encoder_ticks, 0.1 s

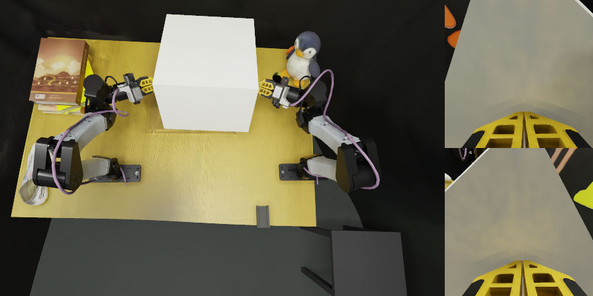R joints 15 73 27 51 -59 -31, 268 -163 499, 28 96 4, 78 -25 58, 0. L joints -9 76 28 49 65 33, 281 185 489, 28 -96 1, -79 -24 -56, 0. Camera -115 -3 1300, 20 -4 -98, -1 -100 4
2216,2882,2350,2632,1376,1690,0,1947,2908,2363,2611,2788,2418,0

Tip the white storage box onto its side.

2253,2846,2412,2566,1325,1759,0,1911,2862,2417,2560,2849,2339,0
